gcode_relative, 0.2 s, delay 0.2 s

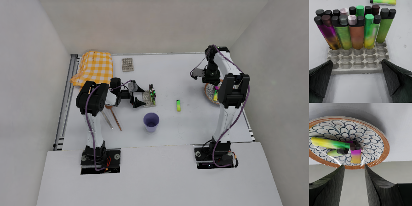R 413 -374 91, -7 -16 -99, 99 -11 -5, 34. L 361 74 27, 10 -98 -17, -99 -10 0, 90. Camera -153 38 917, 47 -3 -88, -4 -100 2

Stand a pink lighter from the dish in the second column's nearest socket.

T1 G91 G1 X-1.4 Y0.1 Z-13.2 A0.0 B0.3 C0.0 S36.5
T2 G91 G1 X0.0 Y0.0 Z0.0 A0.0 B0.0 C0.0 S89.6
